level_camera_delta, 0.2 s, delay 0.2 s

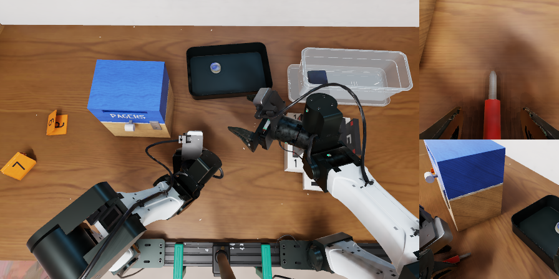R 78 581 261, -82 31 48, 51 0 86, 91. L -47 761 227, 2 66 75, 100 0 -3, 45. Camera 786, 0 95 32, 100 0 0

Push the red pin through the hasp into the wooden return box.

R500500500500500500501 L499509495497503500499
